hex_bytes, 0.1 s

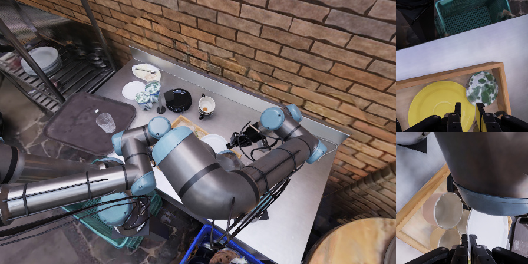R 123 857 439, -71 70 -6, -70 -72 -6, 5. L -184 877 421, -15 97 18, -63 -23 74, 24. Camera 1000, -2 86 52, 100 2 0

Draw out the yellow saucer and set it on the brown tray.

82C73D75C8057EC80FFFF79672C8397E57DD892B95
